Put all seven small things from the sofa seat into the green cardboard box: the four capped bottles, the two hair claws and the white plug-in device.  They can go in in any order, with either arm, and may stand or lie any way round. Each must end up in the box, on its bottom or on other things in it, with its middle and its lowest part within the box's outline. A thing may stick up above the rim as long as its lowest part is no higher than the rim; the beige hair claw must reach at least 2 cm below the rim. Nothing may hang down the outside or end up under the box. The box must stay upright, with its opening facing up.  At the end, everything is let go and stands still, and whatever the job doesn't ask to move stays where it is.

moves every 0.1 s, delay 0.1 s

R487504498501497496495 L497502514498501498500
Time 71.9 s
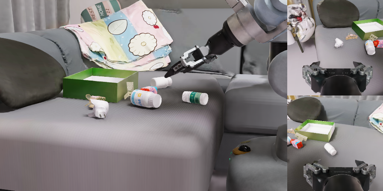C511 R563528657418557504504498600104e700490608 L517530494430558541551501586104e659493467

R474509496502493491495 L495505528496501495500
R466508495504490489490e495468616 L493502539496503495495e469474432
R467508496504489487493e489420653 L493501540496504495495e445439388
R475518493504487482489e462405648 L501511540493506490493e414427384
R476518495505487482493e436416617 L502513541492506489495e391439410
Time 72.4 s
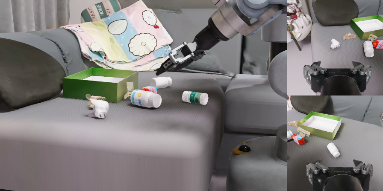C511 R549531655429570496490495599093e693475649 L512531506434565538551502586099e644485445

R476515498505488484489 L501511541491506490493e381454441
R475513499505488485492 L498508539492506491495
R474510501505489485489e408427548 L495505537493505492493
R472508503506489486492 L492504535493504492495e402491507
R472512501505488486490 L490503534492505492493e406490518
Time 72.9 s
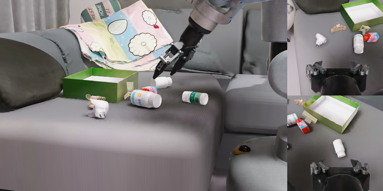C511 R537537651453588489467494594078e652438687 L512537525451580533557501582090e593468421

R472513501505489485493e395429495 L488503535491504492495e406490528
R470514502505490486500e395437481 L486504537489504491493e400484538
R470513507506490487500 L485504541488505489495e396480549
R476518505504492489500 L483504543486506489493e396475558
R480519502503494491500e440489473 L481504543485506489495e400468565
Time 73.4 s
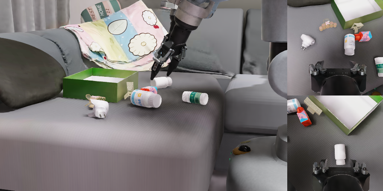C511 R523543649479597489447499585070e605411683 L511539541465589530561497579081e561466432

R488518502502497495500e456490477 L478503541485506491500e411464568
R493515504 L476501538487505494500e429463566
R501511504 L477502531492502497500
R500504501e486491488 L486508523495501496500
Re485486485 L492508518496501496500e480482531
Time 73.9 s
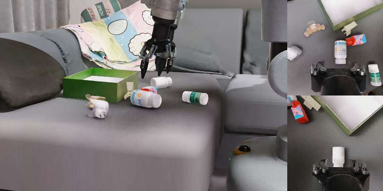C511 R519550649486598490444500583070e589409675 L505542560481597517567500574077e528456458

R499499503 L492508512497501497500e485482524
R500500502 L493508509
Re492492491 L494509506498500499500
Re488490487 L497508507498500498500e491486517
R499499502 L498506505e492480515
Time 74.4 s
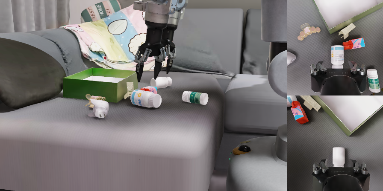C511 R519550649485598490444500583070e585405671 L503546566487598513568499573077e521451468

L494503501
L497505500
Re491492489 L499507501e496486509
Re490491488 L499507501e495482511
L495505499
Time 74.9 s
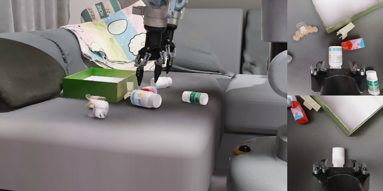C511 R519550649485598490444500583070e582403668 L503549568488598513568499573077e519445473

L497503499
L499501499e499495504
Le499495504
hold
hold
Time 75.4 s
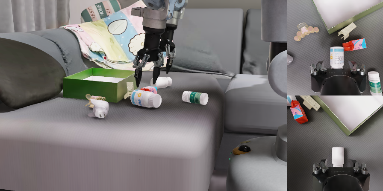C511 R519550649485598490444500583070e581402667 L502550567487598512568500573077e518442475

hold
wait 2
R499510500 L498511502
R498520500 L496522504
R499528498 L496529502e495504516
R497528497 L496528501e495500517
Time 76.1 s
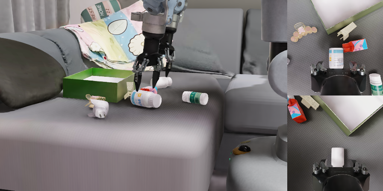C511 R518555649485598490444500583070e579405667 L502555569487598513568499573077e517443477

R497521498 L494520499
R498514499 L495513499
R499507500500500500460 L498507499499500500460e498496508
R500503499500499500460 L498503499499500500460e498494506
R500501500500499500460 L497499499500500500460
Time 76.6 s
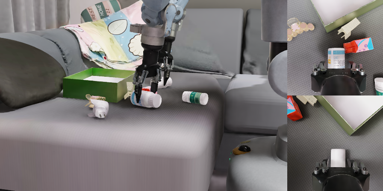C511 R517562648485598490444500583052e575411666 L501563570488599512568500573059e516443482

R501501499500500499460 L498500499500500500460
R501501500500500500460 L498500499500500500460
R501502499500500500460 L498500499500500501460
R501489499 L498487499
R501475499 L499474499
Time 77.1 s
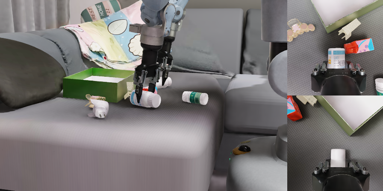C511 R517562648486598490443500582044e575410666 L500562569487598512568500573052e516441483

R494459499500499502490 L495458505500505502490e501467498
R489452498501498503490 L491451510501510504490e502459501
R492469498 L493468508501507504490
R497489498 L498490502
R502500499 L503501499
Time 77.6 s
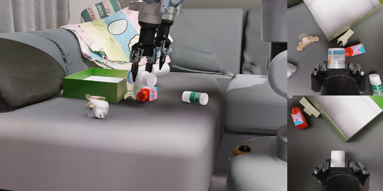C511 R514546648483598491442498582036e581400665 L497546571484598513574502568052e517430481

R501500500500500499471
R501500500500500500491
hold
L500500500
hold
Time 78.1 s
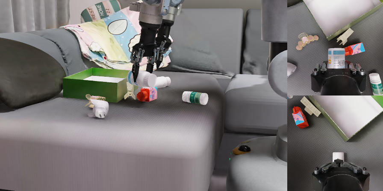C511 R514546647483598491442498581000e581400665 L498546571485598513574503567052e517429482

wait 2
R503502503500500499540 L495487503500502501490
R505505505500499499540 L491475507500503502490
R506506507500499499540 L481474515501505503490e502475513
R507507507499499498540 L474481520501507504490e500476520
R507507507499499498530 L467489518500508505490
R506507508500500499518e496501498 L467493518500509505490
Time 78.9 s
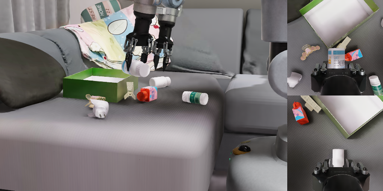C511 R517548650485598490440499580057e581401666 L491538577482597516580505560052e517421487

R502517503500500499506e490509498 L467496518500509506490e502479531
R498526499 L465496518500510506490e502483530
R497530497 L465497518499510506490
R496528497 L465498518500510507490
R496521497 L468499520501510506490
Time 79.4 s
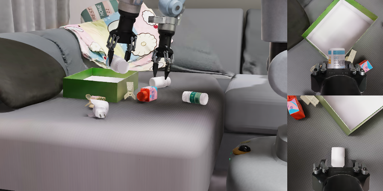C511 R517558651486599490440500580069e576407665 L475536587476595520590513542052e517415500

R497514498 L469501519500510505490e502495527
R498506499500500501460 L467500520500510506490e504493531
R499502500500500500460 L464498518500511507490
R500501499500500500460 L464500517500510507490
R500501500500500500460 L466504518500510506490
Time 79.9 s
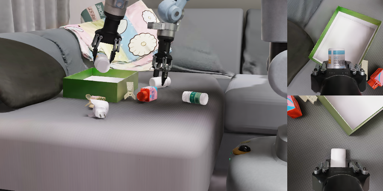C511 R516563650486599490440500580044e574411665 L461536598472592526595522523052e517416512

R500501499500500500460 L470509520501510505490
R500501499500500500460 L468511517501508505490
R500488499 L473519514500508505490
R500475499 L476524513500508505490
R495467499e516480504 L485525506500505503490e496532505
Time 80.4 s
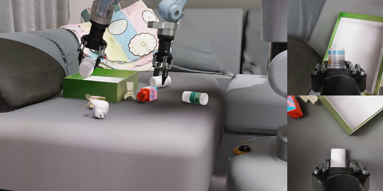C511 R516560650486599490440500580044e575409665 L447542607469589532595531505052e517424522

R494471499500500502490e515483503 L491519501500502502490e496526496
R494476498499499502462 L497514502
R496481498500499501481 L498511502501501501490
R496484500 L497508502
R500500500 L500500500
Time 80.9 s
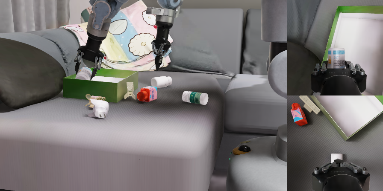C511 R514548649484598490439499579000e580402666 L444551609468589534594534501052e516434523

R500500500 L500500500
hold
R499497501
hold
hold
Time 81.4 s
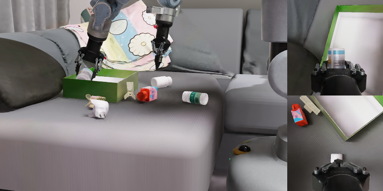C511 R514547649484598490439498579000e580401666 L445551609468588534594534500052e516435524

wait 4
R504502502500500500540 L499507500
R509504505500500499540 L497514500
R512505507500500499540 L499515499
R511504507500499499540 L499511499e499515496
R511505506499499499530 L499505499e498512494
R510505506499500500518 L500502500
